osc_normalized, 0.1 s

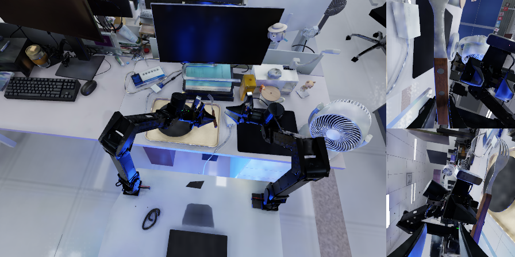R 322 -82 213, 18 98 -1, 14 -3 -99, 39. L 308 -23 154, 12 -95 -30, 19 -27 94, 14. Camera -175 32 959, 47 3 -88, 10 -99 2

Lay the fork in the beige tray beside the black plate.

[-0.026, -0.083, 0.034, -0.081, -0.122, -0.165, 0.10, 0.002, -0.008, -0.043, 0.236, 0.020, -0.009, 1.00]
